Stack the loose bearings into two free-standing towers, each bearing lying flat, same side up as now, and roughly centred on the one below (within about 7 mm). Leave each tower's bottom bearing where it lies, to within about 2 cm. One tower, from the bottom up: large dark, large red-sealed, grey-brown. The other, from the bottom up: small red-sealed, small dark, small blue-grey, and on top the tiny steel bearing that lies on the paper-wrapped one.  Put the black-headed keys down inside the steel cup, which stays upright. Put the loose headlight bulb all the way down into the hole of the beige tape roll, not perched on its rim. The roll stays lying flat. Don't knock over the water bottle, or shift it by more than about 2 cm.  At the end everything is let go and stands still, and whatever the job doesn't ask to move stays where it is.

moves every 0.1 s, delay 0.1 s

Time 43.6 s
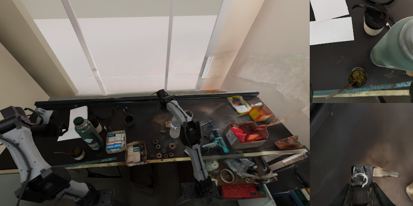C547 R519700408506587548573529438020 L367652334496587550600501505098

R473516476493498492490
R475515475492498492490
R478511476493498492490
R479511481495498493490
R480511484497499493490
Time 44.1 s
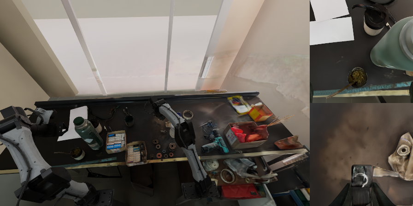C547 R511712395516593532579508439020 L367652334496587550600501505098

R482510487498499494490
R485507490499499495490
R488500496501500497490
R491499501503501498490
R493500504504501499490
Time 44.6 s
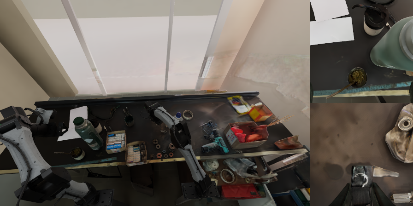C547 R508718390521594526580499440020 L367652334496587550600501505098

R493502503503501499490
R493504502
R493506501502500498490
R494507500
R494508499
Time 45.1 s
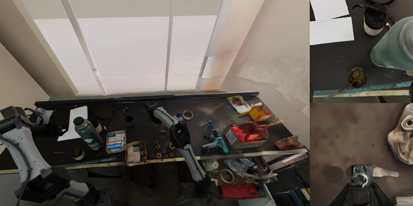C547 R508720390522594527580499440020 L367652334496587550600501505098

R494508499501500498490
R494504499
R494501499
R494498500
R494496500
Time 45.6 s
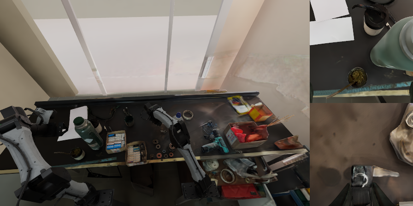C547 R508723390522594526580497440020 L367652334496587550600501505098

R494496500
R494497500
R494497500
R497497501
R499497502
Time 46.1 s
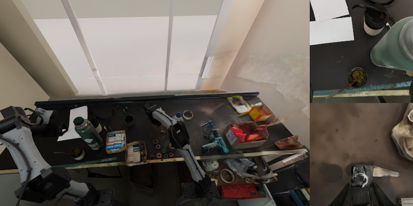C547 R506723389523593527580497440020 L367652334496587550600501505098

R500498503
R500498502
R499498502
R499498502
R499498502
hold
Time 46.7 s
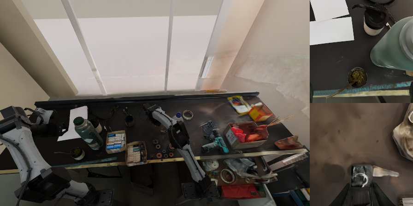C547 R506722390523593528580498440020 L367652334496587550600501505098

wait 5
R499511501
R497521503
R497523502
R500522498
R500514497
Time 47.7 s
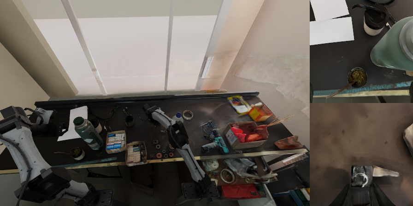C547 R505727392523593529580499440020 L367652334497587550600501505098

R501511496
R502510495 L501498499
R502510495 L501496498501500501500
R502510495497500499514 L509500491502502501460
R502509495 L518503483502504501460
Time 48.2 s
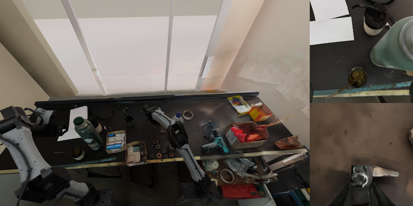C547 R505728392522593529580500440023 L367653333497587549600500505078

R501504497499500500507 L527506477503507502460
R500498499 L532505475505509503466
R499494500501500501500 L529504479505509502478
R498487501 L531507482505509501494
R498482502502500502500 L533511484505510501500
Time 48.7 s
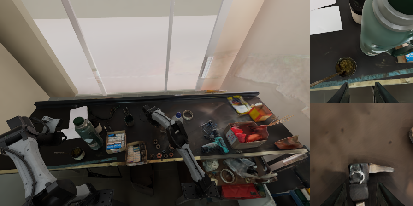C547 R505729392523593528580499440031 L378659324500587549600500499027

R497476504503500502500 L536513482504510501500
R496475505504500503500 L527505489504509501500
R495469505505500503500 L528506492505509501500
R496465502505500503500 L533511493504509500500
R495457502506500504500 L541515490504510499500
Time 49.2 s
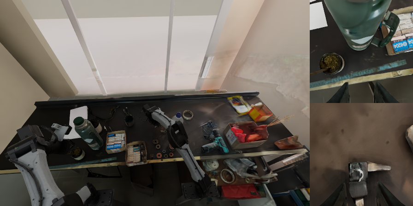C547 R505727391524593528580498440031 L390665318505586550599501488027

R495458503506500504500 L528507493504506500500
R495455497507500504500 L527508496503505499500
R495454491507499503500 L531512499503505499500
R497456482505499501500 L538516497502505498500
R497461475505500500500 L538515500503503499500
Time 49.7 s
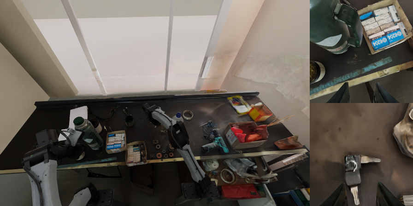C547 R505720388523593529580498440031 L405671317513584552597501475027

R499467471505500500500 L536516504502501499500
R500468469505501500500 L534518506501499498500
R500467469507501500500 L531518509499497498500
R501468468508501501500 L529517513499495499500
R502470466508501501500 L528518517499495500500
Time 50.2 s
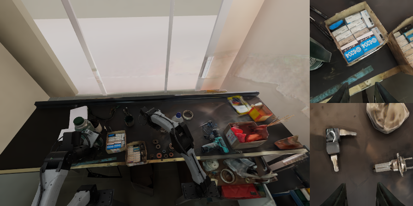C547 R506715374527592530581496441031 L423677321520582554594500465027

R503473475506501501500 L517514513498494500500
R505476474506502501500 L516515514498495501500
R509479469506502501500 L522514518500497501500
R510479462506501501500 L529514520502499500500
R506478474507501502500 L518512513
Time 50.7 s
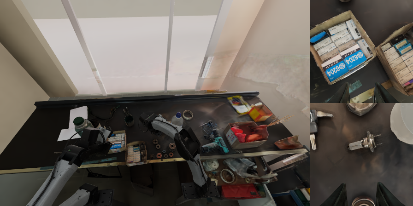C547 R509711360529590532581495441031 L434684329522582553593499463027

R509480476506501503500 L517512513501497501500
R515484473506502503500 L522510517502498500500
R519485465504501502500 L529514520502500501500
R511484476505501503500 L518512513
R515485480504501504500 L519510514501499501500
